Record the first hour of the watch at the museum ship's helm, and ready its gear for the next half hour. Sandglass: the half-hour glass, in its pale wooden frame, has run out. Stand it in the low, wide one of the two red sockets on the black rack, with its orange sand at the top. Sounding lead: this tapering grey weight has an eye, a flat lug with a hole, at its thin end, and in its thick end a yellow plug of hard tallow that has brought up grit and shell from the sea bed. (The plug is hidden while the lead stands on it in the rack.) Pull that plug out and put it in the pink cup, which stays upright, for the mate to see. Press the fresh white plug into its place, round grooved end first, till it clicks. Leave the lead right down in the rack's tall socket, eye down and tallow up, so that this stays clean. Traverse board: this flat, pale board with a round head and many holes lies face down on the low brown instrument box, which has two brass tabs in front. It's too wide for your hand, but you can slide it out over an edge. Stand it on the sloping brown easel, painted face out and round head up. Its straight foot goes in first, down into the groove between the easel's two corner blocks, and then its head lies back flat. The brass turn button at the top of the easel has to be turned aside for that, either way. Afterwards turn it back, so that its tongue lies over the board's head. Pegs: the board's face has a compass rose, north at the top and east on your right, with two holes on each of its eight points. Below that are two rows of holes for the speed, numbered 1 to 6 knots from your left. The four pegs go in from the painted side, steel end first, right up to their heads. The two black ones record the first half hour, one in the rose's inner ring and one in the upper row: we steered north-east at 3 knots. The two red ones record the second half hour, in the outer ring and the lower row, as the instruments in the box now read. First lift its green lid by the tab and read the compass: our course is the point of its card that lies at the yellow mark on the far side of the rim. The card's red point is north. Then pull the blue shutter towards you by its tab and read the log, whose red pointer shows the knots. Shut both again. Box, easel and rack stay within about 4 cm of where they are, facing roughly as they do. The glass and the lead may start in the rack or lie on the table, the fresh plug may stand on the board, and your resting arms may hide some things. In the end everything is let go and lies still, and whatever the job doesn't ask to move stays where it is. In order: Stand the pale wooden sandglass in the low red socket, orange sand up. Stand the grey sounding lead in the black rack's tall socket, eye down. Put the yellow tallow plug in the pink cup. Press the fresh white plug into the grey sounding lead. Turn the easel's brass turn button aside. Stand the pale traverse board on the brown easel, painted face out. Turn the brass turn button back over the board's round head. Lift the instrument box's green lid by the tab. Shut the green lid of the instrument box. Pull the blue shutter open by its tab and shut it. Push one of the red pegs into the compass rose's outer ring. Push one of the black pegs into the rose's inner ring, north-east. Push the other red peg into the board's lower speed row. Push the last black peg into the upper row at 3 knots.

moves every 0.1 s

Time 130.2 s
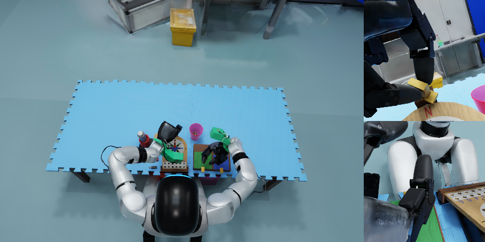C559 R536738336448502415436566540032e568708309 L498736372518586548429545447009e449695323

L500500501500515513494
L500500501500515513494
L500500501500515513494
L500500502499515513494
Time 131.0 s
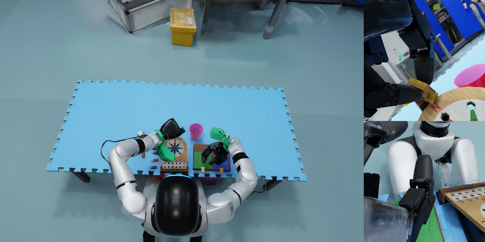C559 R536738336448502415436566540033e568708309 L499736372509590544406522475009e451687323

L501500501500513512494
L500500501499513511494
L500499502499512511494
L500499501499512511494
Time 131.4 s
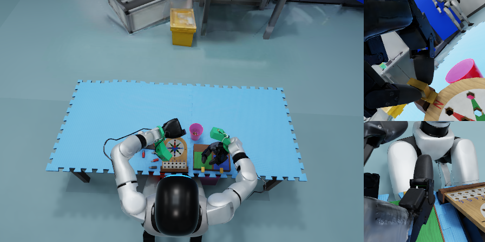C559 R536738336448502415436566540033e568708309 L499736372504590543401508491009e454685324

L499499501500512511494
L499499502500508507494
L499499501500504503494
hold
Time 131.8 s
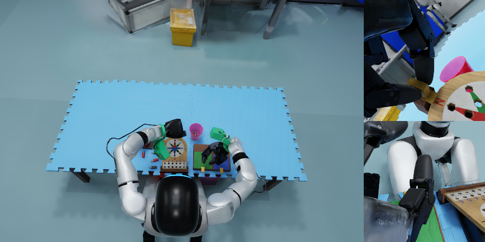C559 R536738336448502415436566540033e568708309 L500736372500590543400499502009e457684325

hold
hold
hold
hold
L499499502
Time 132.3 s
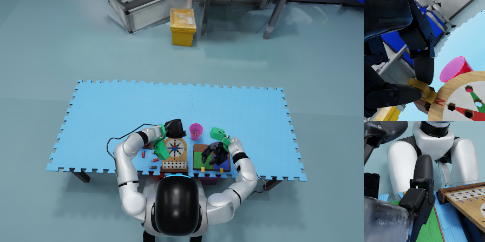C559 R536738336448502415436566540033e568708309 L500736372500590543400498503009e457684325

L499499502
hold
hold
hold
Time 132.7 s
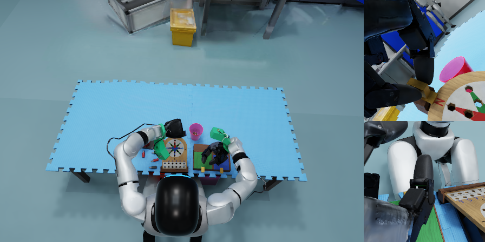C559 R536738336448502415436566540033e568708309 L500736372500591542400499503009e457684325

L499500501500499500527
L499500501500499500527
L500499501500499500521
L500499501500500499514
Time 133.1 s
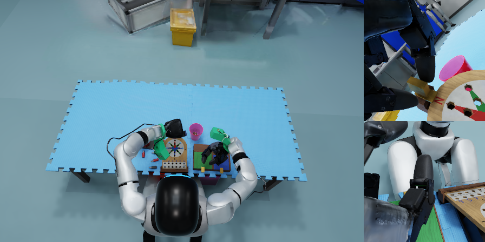C559 R536738336448502415436566540033e568708309 L499737372499591542400498502021e457684325

L500499501500500499510
L501499501500500499508
L501499500500500500507
L501499500500500500506
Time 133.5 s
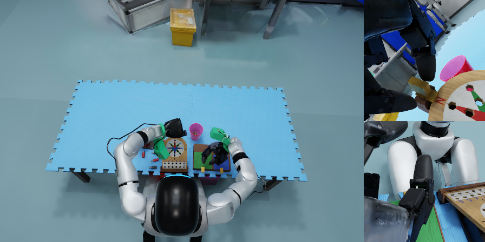C559 R536738336448502415436566540033e568708309 L499736372500591542400499502026e457683325

L501499500500500500505
L501499500500500500505
L500500500500500500505
L500500500500500500505
L500500500500500500505
L500500500500500500505
R499504499507496499500 L501493496500500500505
R499508498515492498500 L501486493
R498511497520489498500 L501481490
R497511497522489499500 L501481490
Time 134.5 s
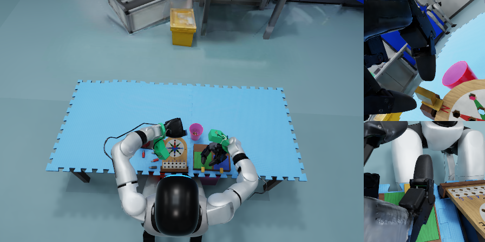C559 R536741335455517412435561545033e569708308 L500732370499591542400498502026e455680324

R496511498522488499496 L502481487498499502500
R497510498522488499500 L504480485497499504500
R496510498522488499500 L503487489497499503500
R497510498522488499500 L502495494
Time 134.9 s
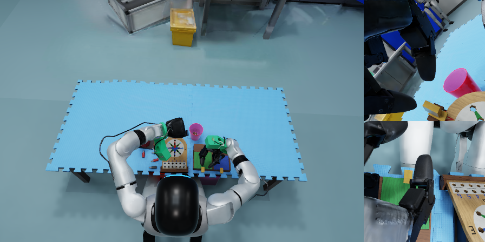C559 R535745335468540414430551550033e570708306 L500726366496592540400495501026e454674322

R496510498522488499500
R496509498522488500500
R496509497522488500500
R496509498522488500500
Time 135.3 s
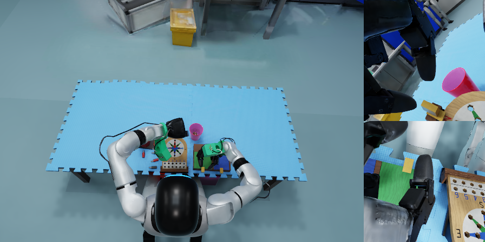C559 R534748334481562424424540551033e572708304 L501726366496592539400495501026e454674322

R496509498522488500500
R496509498522487500500
R496509497522487500500
R496509497522487500500
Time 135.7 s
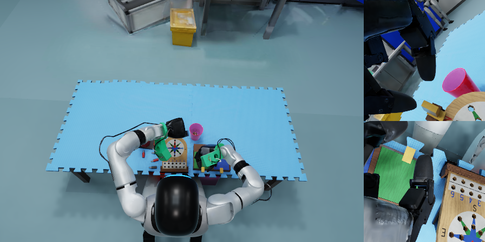C559 R534752334492580440417528549033e574708302 L501726366496592539400495501026e454674322

R497509497521487500500
R497508497521487500500
R497508497521487501500
R497508496521487501500
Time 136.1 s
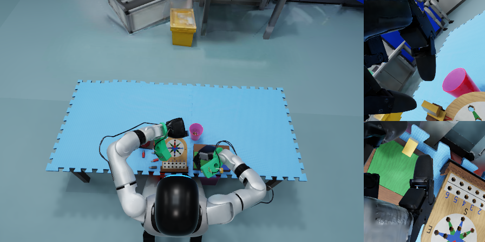C559 R533755333500592461411518542033e575708299 L501726366496592539400495501026e454674322

R497508497521486501500
R498508497521486501500
R498508497520486501500
R499508497520486501500
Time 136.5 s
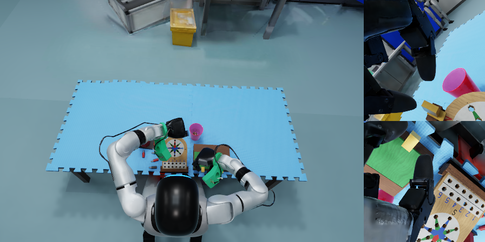C559 R533758332505599486405509531033e576709297 L501726366496592539400495501026e454674322

R499509498520486501500
R500509497520486501500
R500510497520486501500
R501510498520486501500
